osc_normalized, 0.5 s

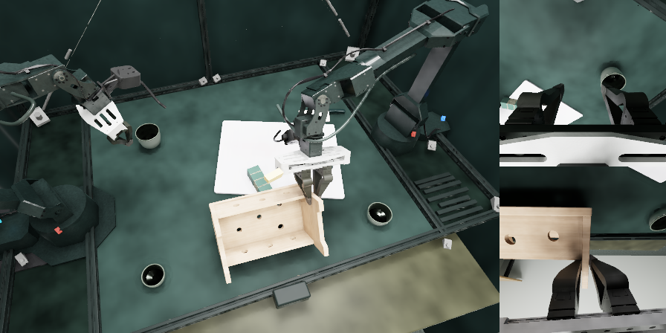R -184 -83 140, -49 9 -87, -5 -100 -8, 10. L 89 280 173, 12 -24 -96, 90 44 0, 55. Camera -461 150 705, 56 -19 -81, -31 -95 1

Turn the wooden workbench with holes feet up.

[0.046, 0.012, 0.206, 0.112, -0.012, 0.003, 1.00, 0.000, 0.000, 0.000, 0.000, 0.000, 0.000, -1.00]
